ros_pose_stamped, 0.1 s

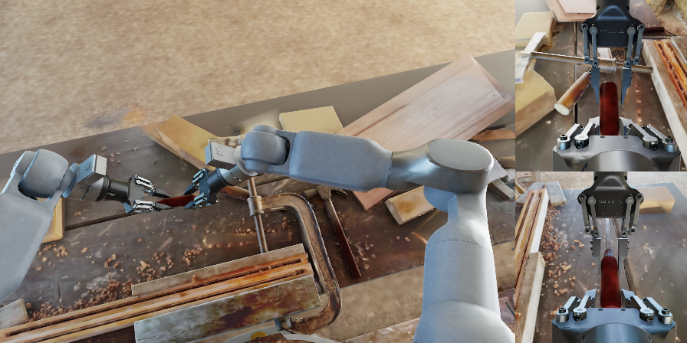R 486 97 152, 8 68 -73, 99 -12 0, 35. L 493 137 154, -8 -68 -73, -99 11 0, 28. Camera 107 1 965, 45 -12 -88, -25 -97 0
right_pose: {position: {x: 0.4857, y: 0.0975, z: 0.1517}, orientation: {x: -0.695, y: -0.617, z: -0.275, w: 0.247}}
right_gripper: {position: 0.0346}
left_pose: {position: {x: 0.4926, y: 0.1371, z: 0.1541}, orientation: {x: 0.620, y: -0.694, z: 0.244, w: 0.273}}
left_gripper: {position: 0.0278}

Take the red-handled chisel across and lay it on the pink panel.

right_pose: {position: {x: 0.4848, y: 0.0982, z: 0.1518}, orientation: {x: -0.694, y: -0.618, z: -0.275, w: 0.247}}
right_gripper: {position: 0.0000}
left_pose: {position: {x: 0.4920, y: 0.1370, z: 0.1541}, orientation: {x: 0.621, y: -0.694, z: 0.243, w: 0.272}}
left_gripper: {position: 0.0000}
